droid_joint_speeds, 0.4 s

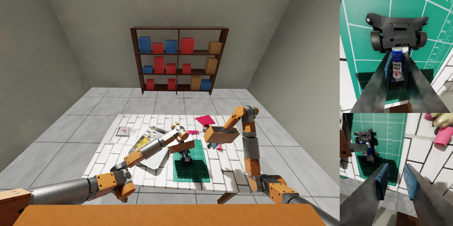R joints 135 -83 -93 -89 25 131 8, 447 -254 140, 1 20 -98, 10 -97 -20, 24. L joints -121 -117 142 -59 -15 86 -67, 469 -97 30, 4 -23 -97, 15 -96 23, 13. Torso joints 163. Base. Camera 58 0 753, 75 0 -66, 0 -100 0

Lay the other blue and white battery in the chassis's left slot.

[0.00, 0.00, 0.00, 0.00, 0.00, 0.00, 0.00, 0.75, -0.02, 0.00, -0.01, 0.02, -0.02, 0.00, 0.01, 0.92, 0.000, 0.000, 0.000, 0.000]
